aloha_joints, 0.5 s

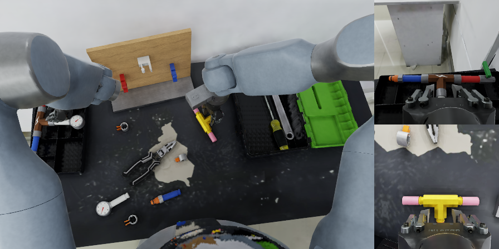R joints -133 -70 69 92 47 -21 -38, 450 -102 26, -2 3 -100, 92 38 0, 43. L joints 122 88 -33 -91 121 -40 -34, 496 408 109, 9 70 -70, 99 -12 0, 36. Camera 111 15 940, 34 -4 -94, -12 -99 0
[2.125, 1.536, -0.575, -1.589, 2.118, -0.702, -0.597, 0.35, -2.327, -1.226, 1.201, 1.602, 0.813, -0.371, -0.665, 0.42]

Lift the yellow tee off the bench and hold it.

[2.125, 1.536, -0.575, -1.589, 2.118, -0.702, -0.597, 0.35, -2.350, -1.232, 1.196, 1.587, 0.807, -0.368, -0.653, 0.43]
